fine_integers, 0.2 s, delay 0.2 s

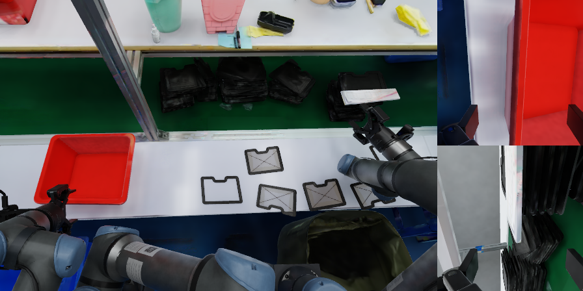R 598 -552 172, 90 37 -23, -23 -4 -97, 88. L 273 423 152, 42 1 -91, 91 3 42, 88. Camera 146 5 941, 38 -5 -92, -2 -100 4
59800,-55159,17158,-15309,10899,-7958,8758,27254,42271,15174,19506,20180,4356,8760

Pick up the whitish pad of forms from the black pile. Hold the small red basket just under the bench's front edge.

60592,-55110,17178,-15384,10858,-7850,4760,27785,42287,14107,19602,20067,4334,6960
